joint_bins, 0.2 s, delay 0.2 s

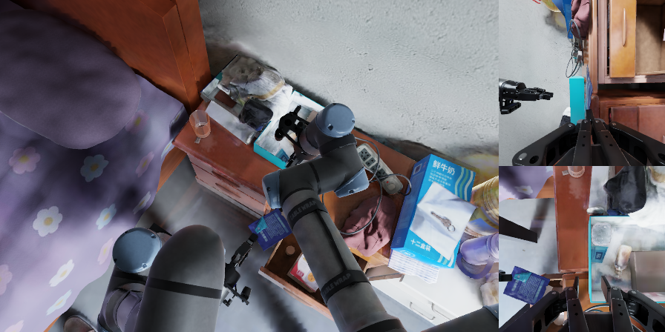R joints -39 -104 -101 -55 97 -37, 458 97 163, 1 20 -98, 100 -3 1, 40. L joints -156 -119 -154 -95 207 -98, 213 80 27, 100 -6 -7, -7 1 -100, 1. Camera 65 1 1072, 31 20 -93, 54 -84 0

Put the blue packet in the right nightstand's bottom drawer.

123 140 125 119 129 123 117 128 128 128 128 128 128 0
